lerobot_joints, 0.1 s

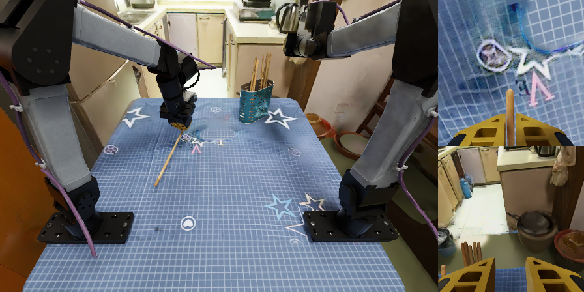R joints 8 96 70 13 8 7, 524 -261 287, 98 0 -22, -2 -100 -8, 19. L joints -32 102 73 -49 -1 -16, 313 118 88, 19 -10 -98, -28 -96 4, 3. Camera -237 4 478, 76 -1 -66, -1 -100 0
{"right_j1.pos": 7.8, "right_j2.pos": 95.9, "right_j3.pos": 70.0, "right_j4.pos": 13.4, "right_j5.pos": 7.8, "right_j6.pos": 6.6, "right_grip.pos": 21, "left_j1.pos": -31.9, "left_j2.pos": 101.6, "left_j3.pos": 72.6, "left_j4.pos": -48.6, "left_j5.pos": -0.8, "left_j6.pos": -16.0, "left_grip.pos": 3}

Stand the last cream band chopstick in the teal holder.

{"right_j1.pos": 4.8, "right_j2.pos": 94.0, "right_j3.pos": 72.4, "right_j4.pos": 8.2, "right_j5.pos": 5.5, "right_j6.pos": 6.5, "right_grip.pos": 43, "left_j1.pos": -33.3, "left_j2.pos": 98.2, "left_j3.pos": 75.2, "left_j4.pos": -47.9, "left_j5.pos": -3.1, "left_j6.pos": -15.3, "left_grip.pos": 0}
